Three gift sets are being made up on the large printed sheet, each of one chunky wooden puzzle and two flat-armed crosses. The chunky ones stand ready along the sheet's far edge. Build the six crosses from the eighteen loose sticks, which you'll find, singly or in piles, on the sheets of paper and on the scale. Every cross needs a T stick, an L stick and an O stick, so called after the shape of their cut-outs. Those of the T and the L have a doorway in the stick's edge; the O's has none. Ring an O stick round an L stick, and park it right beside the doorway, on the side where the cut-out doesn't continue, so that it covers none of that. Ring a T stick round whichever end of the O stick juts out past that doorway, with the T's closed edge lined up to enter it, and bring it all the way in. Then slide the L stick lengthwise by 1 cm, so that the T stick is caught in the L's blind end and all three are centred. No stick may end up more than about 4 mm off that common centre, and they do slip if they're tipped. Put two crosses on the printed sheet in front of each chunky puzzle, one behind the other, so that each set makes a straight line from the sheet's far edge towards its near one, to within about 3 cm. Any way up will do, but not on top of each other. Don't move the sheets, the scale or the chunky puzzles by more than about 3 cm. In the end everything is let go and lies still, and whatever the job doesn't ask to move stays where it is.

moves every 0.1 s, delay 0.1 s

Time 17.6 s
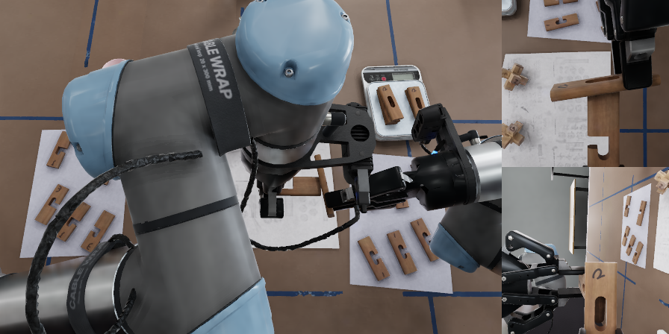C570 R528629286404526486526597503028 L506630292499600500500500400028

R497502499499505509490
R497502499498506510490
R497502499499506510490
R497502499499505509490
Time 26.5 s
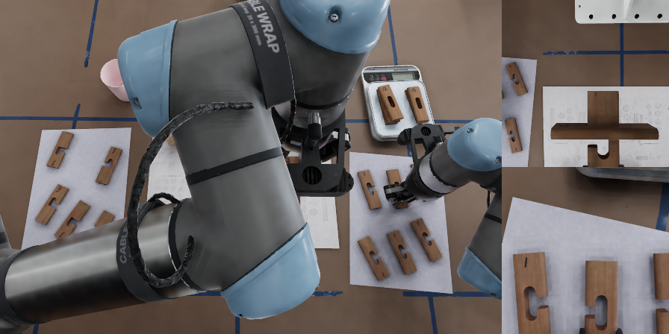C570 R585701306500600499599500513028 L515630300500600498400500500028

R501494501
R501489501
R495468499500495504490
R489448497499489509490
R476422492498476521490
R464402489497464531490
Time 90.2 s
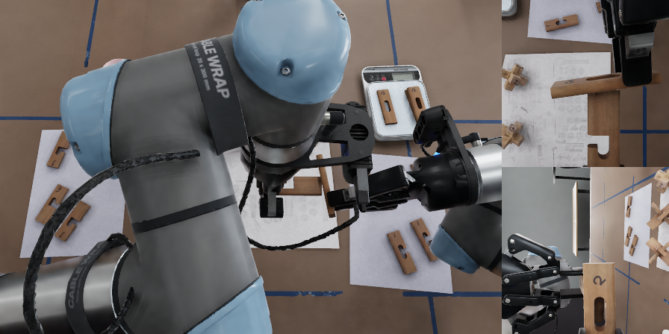C570 R529629286404523487524597499028 L506630292500600500500500400028

R496503498499505509490
R496502498499505509490
R496502499499505509490
R496502499499504508490
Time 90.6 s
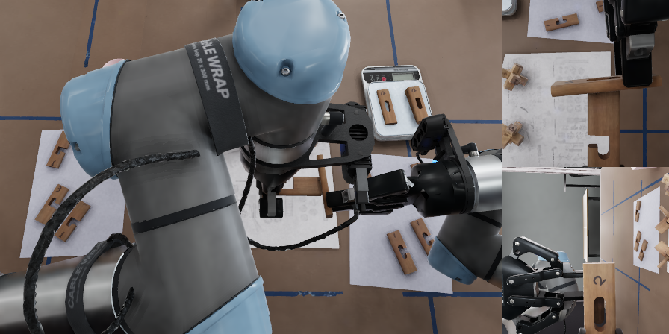C570 R528629286402516491516599498028 L506630292500600500500500400028

R497502499499504506490
R497502499499502504490
R498502499
R498502499
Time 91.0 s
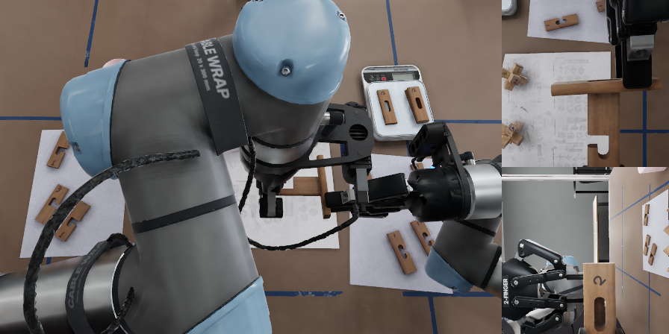C570 R527629286401510494511599497028 L506630292500600500500500400028

R498502499
R499501499
hold
hold
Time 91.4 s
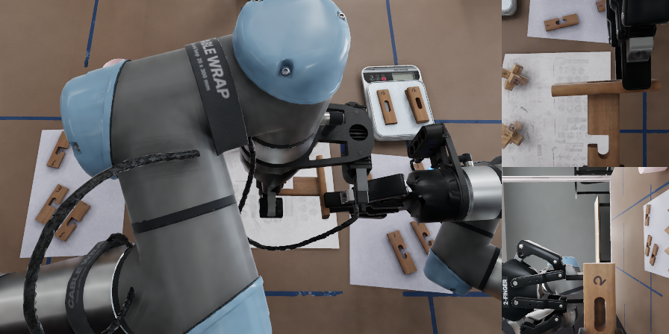C570 R527630286401510495510599496028 L506630292500600500500500400028

hold
R499500499500501502490
R498500500500502504490
R497500500500504508490
R496499501501505511490
R493499501501505512490
R490499501500505511490
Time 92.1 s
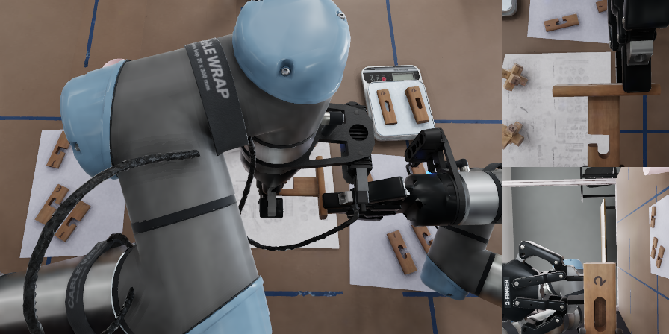C570 R526630286400504497505600496028 L506630292500600500500500400028

R485499501500503508490
R481498501500502505490
R479498501500501503490
R478498501
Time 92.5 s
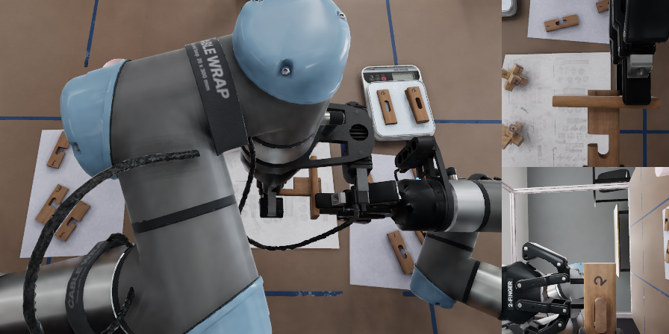C570 R523630286400497500497600496028 L506630292500600500500500400028

R481499501
R485499501
R491499501
R495499501
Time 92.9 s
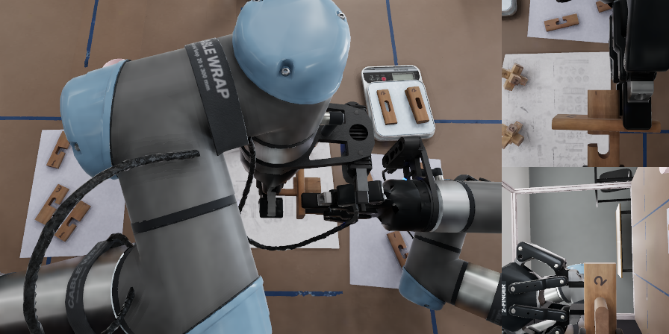C570 R518630286400496500496600496028 L506630292500600500500500400028

R497499501
hold
hold
hold
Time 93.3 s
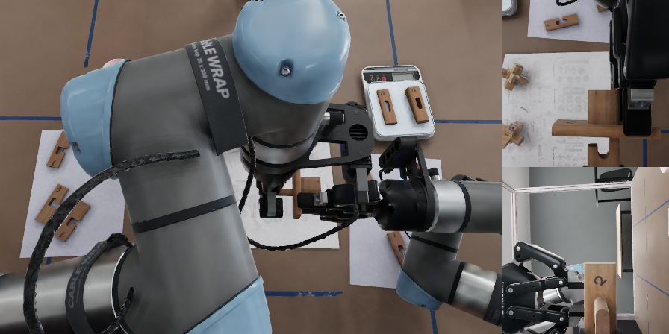C570 R517630286400496500496600496028 L506630292500600500500500400028

hold
hold
R501499501500500500517
R501500501500500500517
R503500501500500500517
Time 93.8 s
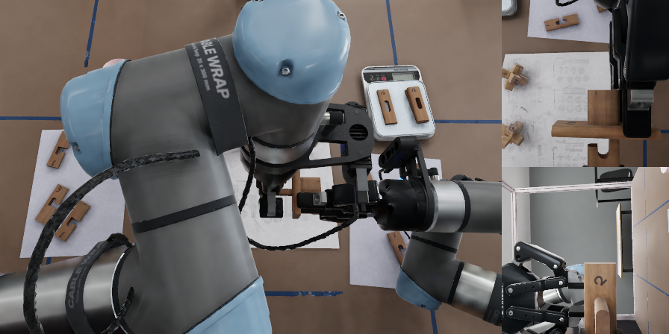C570 R517630286400496500496600496028 L506630292500600500500500400028

R504500500500500500517
R515500500500500500516
R525501500
R540502501501500496500
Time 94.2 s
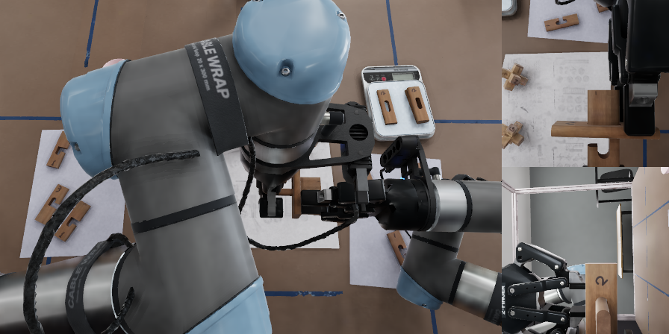C570 R518630286400496500496600496045 L506630292500600500500500400028

R551503502501500493500
R564507507503500481500 L500500500500501500490
R573511512504500470500
R581520517506499458500 L500500502500509500490
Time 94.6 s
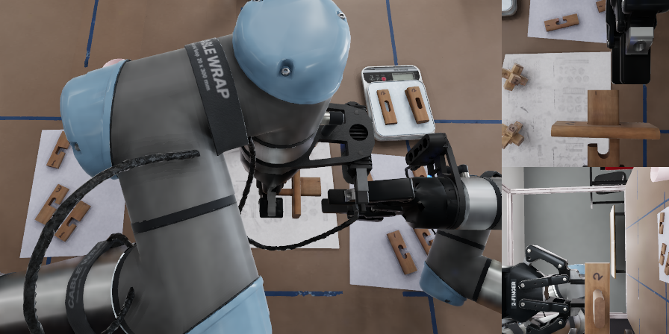C570 R530631287400503500503600497045 L506630292500600500500500400028

R586527521506498450500 L500500504500517500490
R588537522506497447500 L501500508500528500490
R588543522505497446500 L502500511500537499490
R590554522505496445500 L503500514500544499490
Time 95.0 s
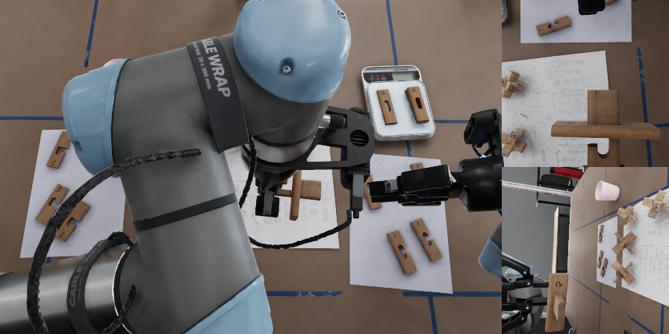C570 R549637292409541501541591504045 L507630293500600499487499401028

R592563522504495444500 L505500515499550499490
R594576522504494443500 L506500515499553499490
R596586522503493442500 L508499514499555499490
R594595521502492443500 L509499513500554499490
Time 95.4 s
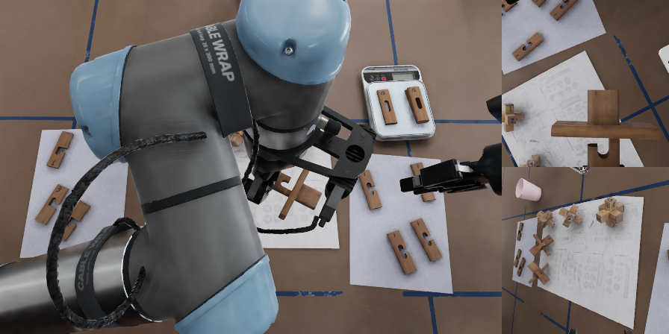C570 R570652299437578502577563509045 L508630296500600499449499414028

R593601520501492444500 L510499512500553499490
R582595515500492450500 L512499511500553499490
R571585513500493457500 L513499509500554499490
R551562508499495469500 L513500508500552499490
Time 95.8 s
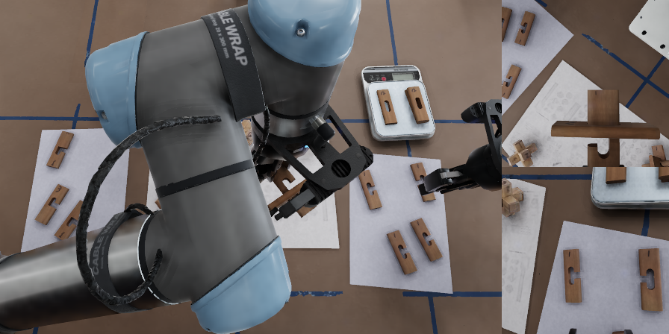C570 R591676305478597501596522515045 L510630299501600498417499445028

R533541505499496480500 L513500506500551499490
R519523502499498489500 L511500505500543499490
R509512500499499494500 L510499503500535499490
R504506499 L507499503500524499490
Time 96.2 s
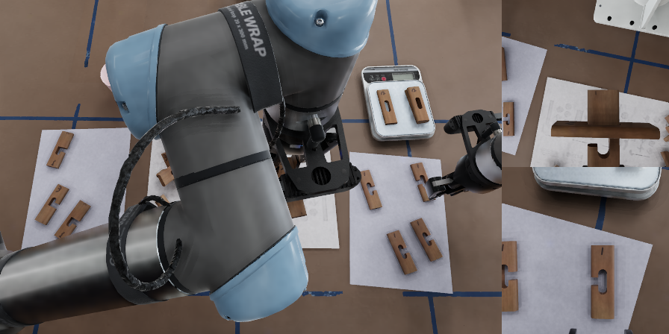C570 R601688306498600500598502518045 L513630300500600498401500483028

R502503499 L504499502500514500490
R501502499 L502499502500508500490
L501499501500503500490
hold
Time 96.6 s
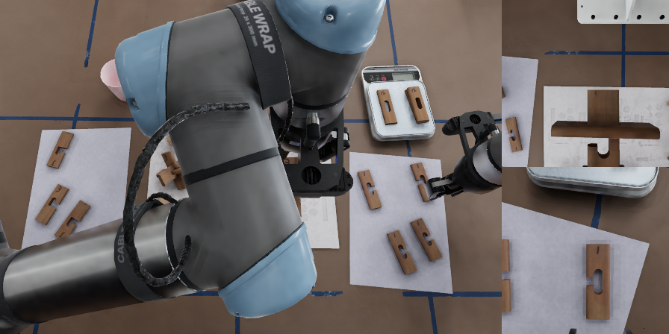C570 R602689306500600500598500518045 L515630300501600497400500499028

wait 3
R499501502
R499504503
R498512508
R498520512
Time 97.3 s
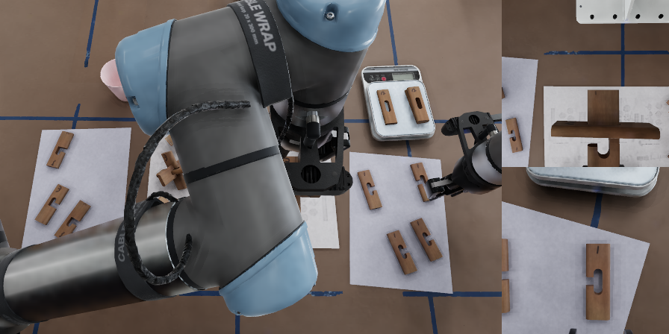C570 R602689306500600500598500518045 L515630301500600497400500500028

R497528513
R497533513
R498530510
R499527507
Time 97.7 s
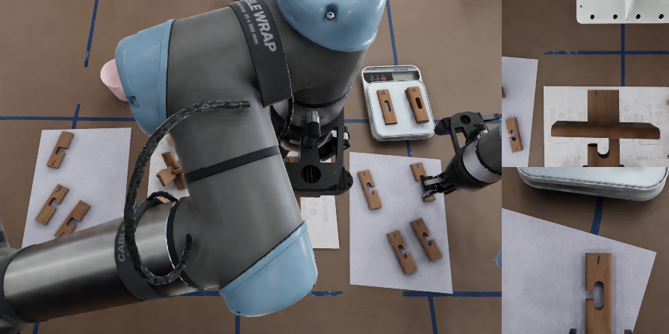C570 R601695309500600499598500518045 L515630301500600497400500500028

R499520504
R499514503
R500509502
R500505501
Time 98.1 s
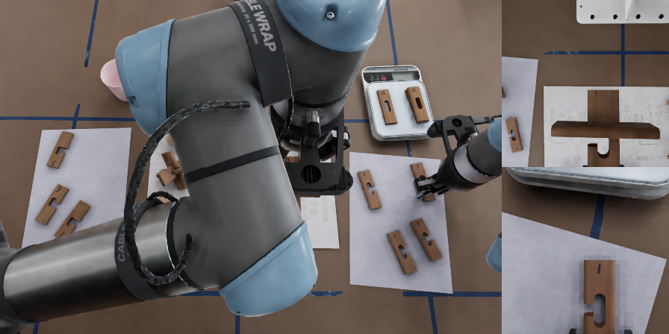C570 R601701311500600499598500518045 L515630301500600497400500499028

R500502501501499500460
R500501500501499500460
R500500500501499500460
hold
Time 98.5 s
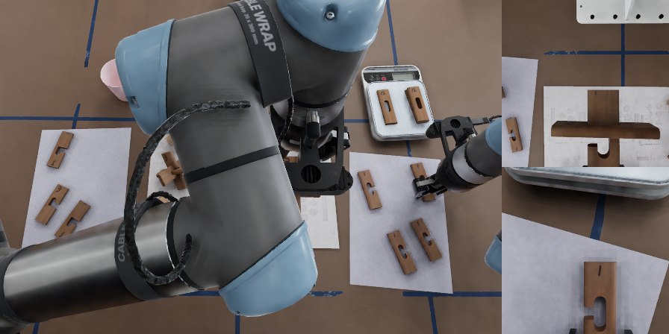C570 R601701311500600500598500519039 L515630301500600497400500500028

R500500500500500500468
R500499500500500500472
R500499500500500500472
R500499500500500500472
